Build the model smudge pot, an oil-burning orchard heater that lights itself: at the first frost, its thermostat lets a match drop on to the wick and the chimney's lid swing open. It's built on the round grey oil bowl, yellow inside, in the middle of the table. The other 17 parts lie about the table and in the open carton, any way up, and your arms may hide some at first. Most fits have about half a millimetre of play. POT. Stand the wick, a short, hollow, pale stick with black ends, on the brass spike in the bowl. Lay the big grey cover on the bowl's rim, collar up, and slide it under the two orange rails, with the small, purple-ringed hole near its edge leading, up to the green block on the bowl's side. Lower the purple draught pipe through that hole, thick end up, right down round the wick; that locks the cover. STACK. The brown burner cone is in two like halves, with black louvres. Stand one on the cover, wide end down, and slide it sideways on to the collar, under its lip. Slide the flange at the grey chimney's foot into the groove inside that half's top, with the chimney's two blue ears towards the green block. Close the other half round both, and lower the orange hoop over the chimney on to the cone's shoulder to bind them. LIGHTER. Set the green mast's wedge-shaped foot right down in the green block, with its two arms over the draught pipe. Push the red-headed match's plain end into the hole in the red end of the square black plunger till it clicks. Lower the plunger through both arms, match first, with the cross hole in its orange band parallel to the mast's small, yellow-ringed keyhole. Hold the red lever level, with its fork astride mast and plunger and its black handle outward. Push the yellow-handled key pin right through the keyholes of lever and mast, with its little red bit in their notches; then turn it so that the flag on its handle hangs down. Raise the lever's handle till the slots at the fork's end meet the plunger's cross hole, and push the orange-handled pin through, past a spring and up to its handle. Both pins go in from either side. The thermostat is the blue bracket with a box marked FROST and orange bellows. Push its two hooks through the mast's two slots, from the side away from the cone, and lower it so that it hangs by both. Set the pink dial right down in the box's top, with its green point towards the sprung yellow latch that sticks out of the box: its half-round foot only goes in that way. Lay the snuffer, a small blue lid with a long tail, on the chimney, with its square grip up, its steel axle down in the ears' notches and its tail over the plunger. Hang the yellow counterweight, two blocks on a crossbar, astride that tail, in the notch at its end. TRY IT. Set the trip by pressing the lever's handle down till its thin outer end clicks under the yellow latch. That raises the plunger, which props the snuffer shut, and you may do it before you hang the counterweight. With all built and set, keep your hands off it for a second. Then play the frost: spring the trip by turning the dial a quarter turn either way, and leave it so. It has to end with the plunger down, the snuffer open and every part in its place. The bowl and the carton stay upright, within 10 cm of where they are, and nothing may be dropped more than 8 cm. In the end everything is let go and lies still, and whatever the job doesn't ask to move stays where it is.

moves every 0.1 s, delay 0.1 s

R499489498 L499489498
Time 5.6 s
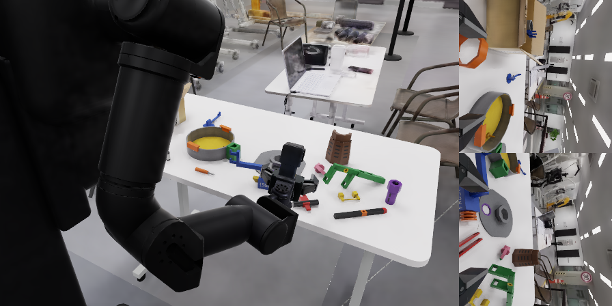C532 R544638445531519593594510467107e468592340 L435638513566510575575491435107e367592404

R497478496 L497479496
R495461492e502486467 L494463492e467484490
R493451488e506481458 L492453490e457478491
R491452488497498500500 L494452487499502502500
R493457488496499502500 L493457488497501502500
